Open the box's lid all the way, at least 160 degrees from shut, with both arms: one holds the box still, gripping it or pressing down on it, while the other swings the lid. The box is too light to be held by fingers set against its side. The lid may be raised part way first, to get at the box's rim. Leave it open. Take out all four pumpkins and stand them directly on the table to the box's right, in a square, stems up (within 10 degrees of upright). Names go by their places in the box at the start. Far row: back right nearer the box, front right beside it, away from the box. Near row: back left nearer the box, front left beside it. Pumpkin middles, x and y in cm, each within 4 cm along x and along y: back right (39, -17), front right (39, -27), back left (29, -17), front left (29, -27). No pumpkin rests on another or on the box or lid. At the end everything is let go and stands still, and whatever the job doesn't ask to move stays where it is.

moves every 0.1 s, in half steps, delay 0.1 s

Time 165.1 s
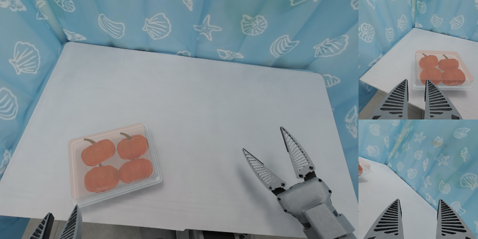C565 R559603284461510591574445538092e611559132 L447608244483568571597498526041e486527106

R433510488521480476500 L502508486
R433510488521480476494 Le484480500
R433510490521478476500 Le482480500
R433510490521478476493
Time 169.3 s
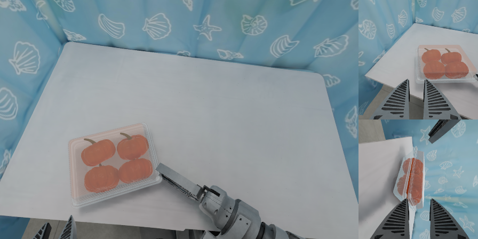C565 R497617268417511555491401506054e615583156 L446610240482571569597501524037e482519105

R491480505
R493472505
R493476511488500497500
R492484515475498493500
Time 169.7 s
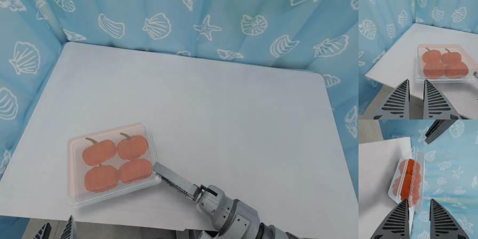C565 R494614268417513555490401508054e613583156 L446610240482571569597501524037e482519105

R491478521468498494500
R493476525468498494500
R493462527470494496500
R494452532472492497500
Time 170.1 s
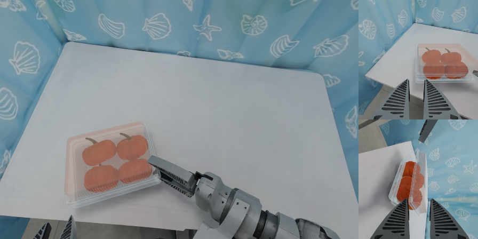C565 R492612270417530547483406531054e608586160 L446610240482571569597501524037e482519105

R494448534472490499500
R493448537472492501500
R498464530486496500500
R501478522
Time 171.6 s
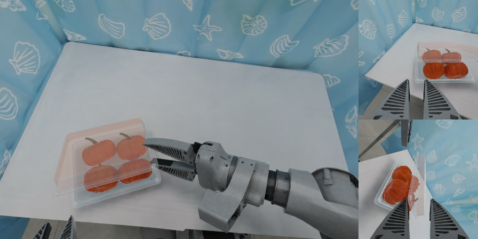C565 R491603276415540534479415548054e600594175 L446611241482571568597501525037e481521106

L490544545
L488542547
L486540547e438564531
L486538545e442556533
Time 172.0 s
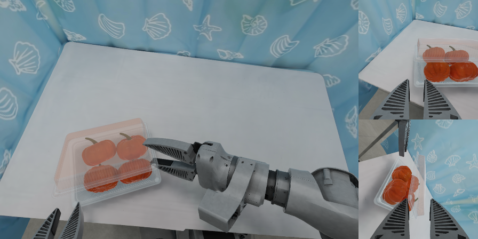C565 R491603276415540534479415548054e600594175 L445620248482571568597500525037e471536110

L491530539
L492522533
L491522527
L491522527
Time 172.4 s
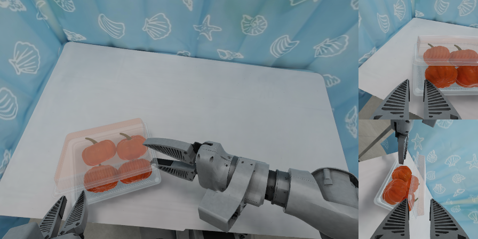C565 R491603276415540534479415548054e600594176 L443627254483571568597500524037e463544115

L492512517500500500471
Re510502503 L495500509500500500471e489502507
Re510502503 L498498504500500500488e492496501
R499498496 L498498502500500502495
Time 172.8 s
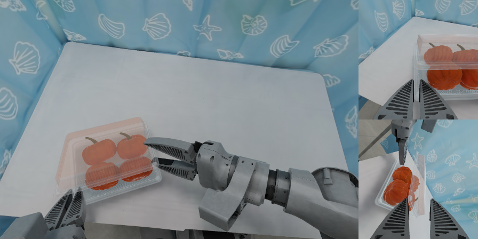C565 R491603277415540534479415548054e600594176 L443629257483571568597500524014e460548117

R495496495 L496500500500500502495
R497498496 L496500500500500502495
R485486506485492506500 L498500500500500500504
R472474515472484511500
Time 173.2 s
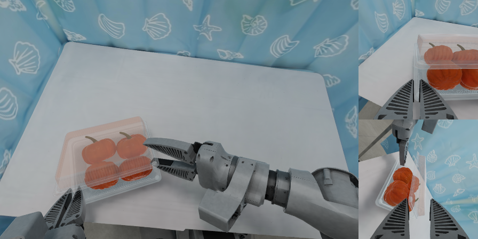C565 R490602275414540531479416550054e600594178 L442628257483571569597500524014e460548118

R473466539471486510500
R472464547469488508500e490514628
R480466552467490510500e505506626 L500502498500500500490
R491476553467490508500 L500500498500500500504
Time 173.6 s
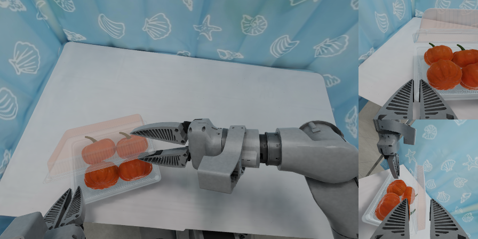C565 R483596280408537512480428566054e595597198 L442629257483571569597500524014e460548118

R495480554467494508500 Le490488499
R491476553467496510500e503488591 Le490488501
R492480549464496512500e514484586
R495494554465498508500
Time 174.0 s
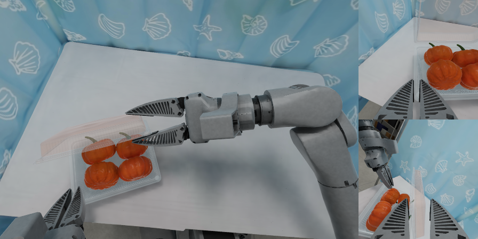C565 R481591288405531498480445582054e593596217 L442628257483571569597500524014e459546117

R492494551465498508500
R490490549465498510500e498478564
R490490549462500511500e509480560
R496502552463502508500 L500500500500500500490
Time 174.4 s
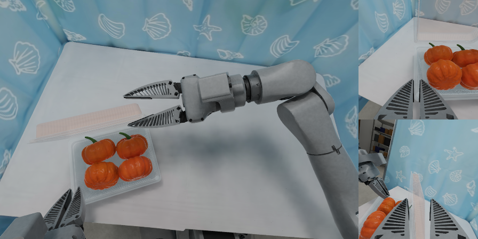C565 R479589297403521488482467593054e592592229 L442629257483571568597500524014e459546118

R492504549465504508500 L500500502500500500504e488490501
R488498545465504510500 Le488488501
R489500543462506511500e502482536
R489502543462506511500e508482535
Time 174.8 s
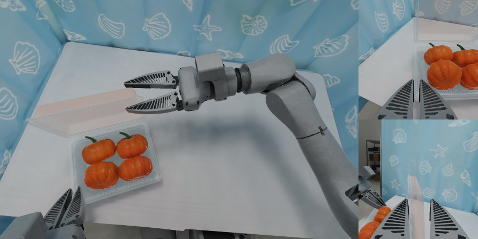C565 R476589306401510486485492599054e588589237 L442629257483571568597500524014e457545118

R496518550465508506500
R492512545463508508500
R489510543463510510500
R489512543463512508500e488490513
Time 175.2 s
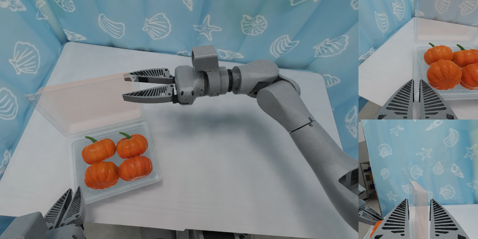C565 R475591314400500490490517598054e587586242 L442629257483571568597500524014e457545118

R489514541463512508500e495492511 Le490488501
R493524539463510506500 L500500500500500500490e490488501
R491526537463510504500 L500500500500500500504
R491522537463512504500
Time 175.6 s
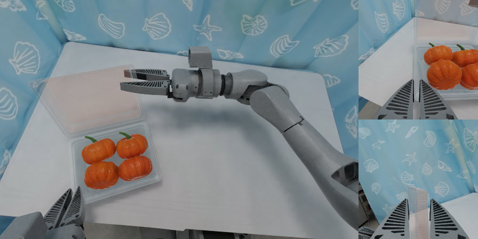C565 R472595322400494499496543590054e584584243 L442628257483571569597500524014e456544118

R492522535463514504500
R492526533461514503500
R493534527461512503500
R493538525462512501500 L500500500500500500490
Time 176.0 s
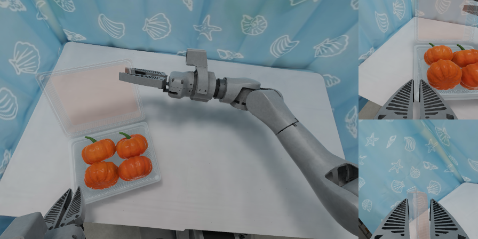C565 R471599330401492510503564577054e580583243 L442629257483571568597500524014e456544118

R493538525462514501500 L500500500500500500504e490488501
R493540521462514501500 Le490486501
R494542517462512501500
R494544517462512501500
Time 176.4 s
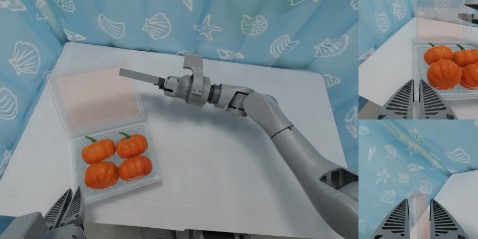C565 R469606336403496522509582556054e576582242 L442629257483571568597500524014e454543118

R494544517462514499500
R492546513462514499500
R493544509462514499500
R495546509462514499500
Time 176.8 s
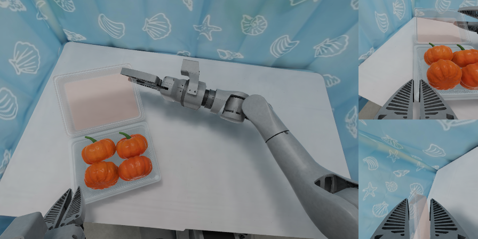C565 R469615341406504533514594531054e572581240 L442629257483571568597500524014e454543118

R499544506466514500500e492504485
R503542504468514498500e496508483 L500500500500500500490e490488501
R526538503480504496500 L500500500500500500504e490486501
R536520498492498499500
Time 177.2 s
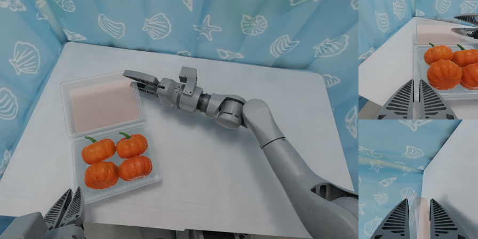C565 R469623342409513539517598508054e569582237 L442629257483571568597500525014e453542118

R540510503496496498500
R532502504
R528502505
R524504505498498500500 L500500500500500500490
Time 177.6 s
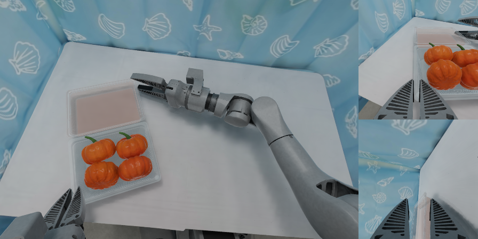C565 R475625342408515537518598505054e573582239 L442629257483571568597500524014e453541119

R520504502e523506509
R518500504e522506505 L500500500500500500504
R521508507
R515504506500500498500 Le492488501
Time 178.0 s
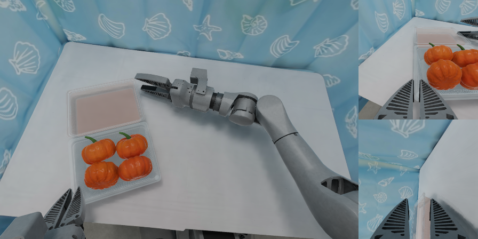C565 R478625342408515536518598505054e576583240 L442629257483571568597500524014e453541119

R514504502 Le490488501
R512504501
R510502501
R506498501
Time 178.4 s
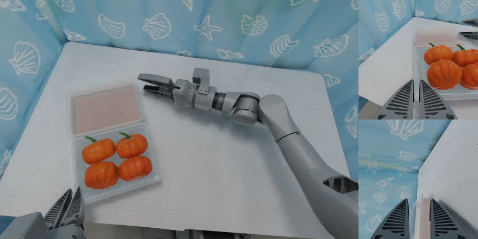C565 R480626342408516535519598505054e577583240 L442629257483571568597500524014e452540119

R504498500
R504500500
R504502500
R504502500
hold
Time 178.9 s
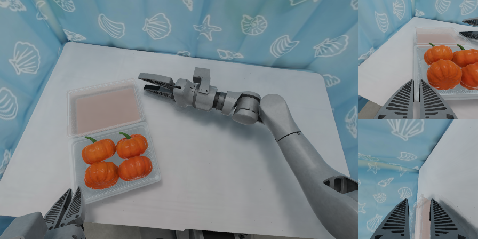C565 R480625343408516535519598505054e577583240 L442629257483571568597500524014e451540119

hold
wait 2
R530496502503504494500 L500500500500500500522
R558490505505510489500 L500500500500500500522
R560494501506510487500 L506474485500500500515
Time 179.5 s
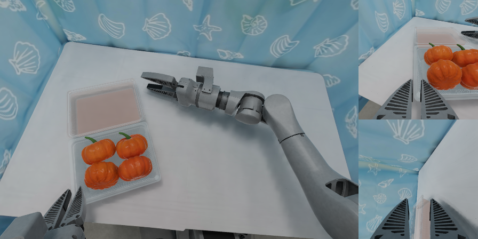C565 R484624344409517538521598506054e578585238 L442629257483571568597500525027e452539118

R551496496505510489500 L510450467
R544496499505508493500 L517450460
R552494500505510491500 L522454483501498492500
R566494504506512487500 L527454509501494488500e496492501
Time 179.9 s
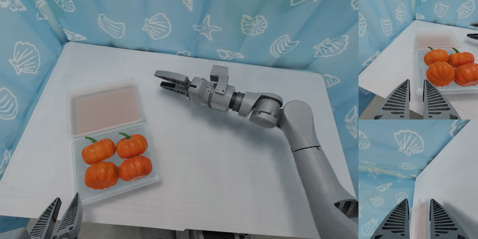C565 R495622344413522545528596508054e580590230 L443620252483571568597500525035e455532115

R568490502508512487500 L524456531500492486500e467524522
R566490502508512487500e525520459 L528458550502494484500
R570492501508514487500e527518459 L527460560504494484500
R572494503508514485500 L525466561504492484500
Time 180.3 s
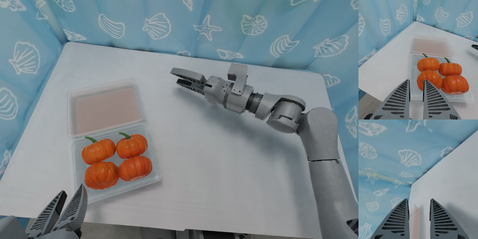C565 R509619345420527553537592510054e583593222 L449612257487573567594488531035e450535119

R572492501508514487500 L524470563504492484500
R571488499508512487500 L526474564504490482500
R571490493508512485500 L526480564504490480500
R570490488508512485500 L526484566504490480500e439490569
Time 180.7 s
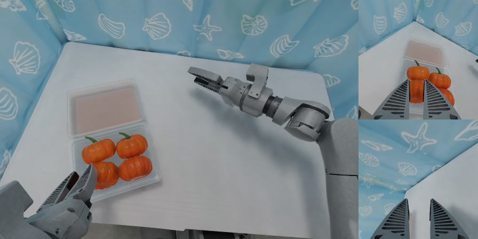C565 R524617345428531562547588511054e587595214 L455608268492574566589476538035e437540131

R570492486508512485500 L524490563504488480496e439480571
R572494487508512485500 L529502558502490480500
R576494487508512483500 L529510558502490482500
R578494489508512483500 L524512563504490482500e461490574
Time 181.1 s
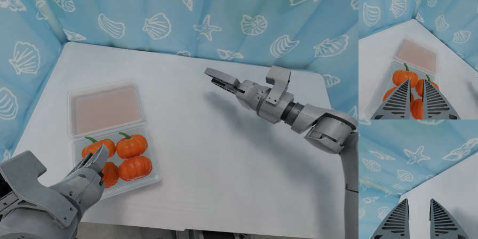C565 R537614342436533569556582513054e590597206 L461609279498574567581462545031e427539144

R576492489508512483500 L522514563504490482500e463480574
R576492487508512483500 L527524556502490482500
R574492485508512483500 L515508538503494490500
R575492483508512483500 L501490522
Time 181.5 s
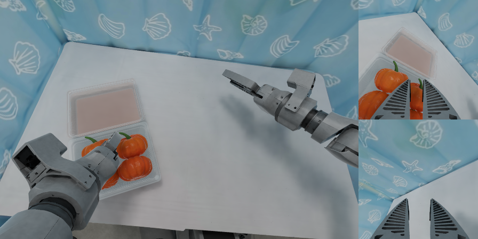C565 R551611340445535575565575513054e595597198 L465614289502574567572453550031e421538157

R573490481508512483500 L501494506e491468511
R573488479510512483500 L503496504e488462513
R572488475512512483500 L505508495
R568488472512512483500
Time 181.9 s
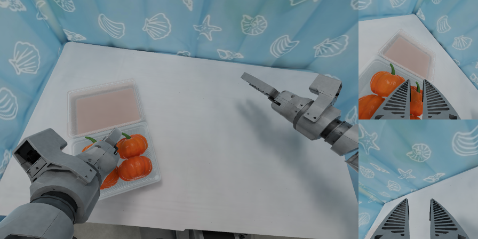C565 R565608335455535582574566513054e599597189 L466613291502573568572452550031e419535160

R568486470510512483500
R568484470510510483500 Le493468511
R566482470510510481500 Le492464513
R564482470510512481500 L505508495
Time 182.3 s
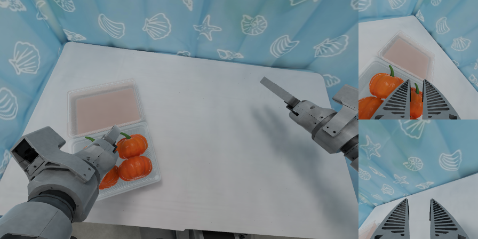C565 R579605330465534587582556512054e604594176 L465612291502573569572451550031e419533161

R560476467512510483500
R559472465514510484500
R555468462514510482500
R551466460514510482500 Le495476507
